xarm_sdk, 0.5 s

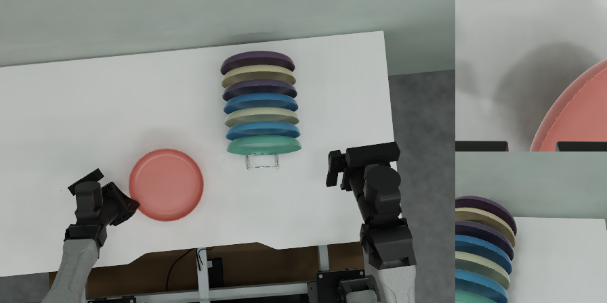R 338 -297 347, 78 3 -63, 2 -100 -2, 73. L 283 214 84, 36 -31 -88, 32 -84 43, 3. Camera 320 -40 1415, 6 0 -100, -12 -99 0
right.set_servo_cartesian([338.4, -297.4, 346.8, -177.8, -51.2, -0.6])
right.set_gripper_position(843)
left.set_servo_cartesian([282.7, 213.5, 84.5, 154.0, -11.6, 26.4])
left.set_gripper_position(37)

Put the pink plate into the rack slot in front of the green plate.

right.set_servo_cartesian([338.4, -297.4, 346.6, -177.8, -51.1, -0.6])
left.set_servo_cartesian([277.7, 176.9, 139.2, 162.6, -27.4, 8.9])
left.set_gripper_position(0)
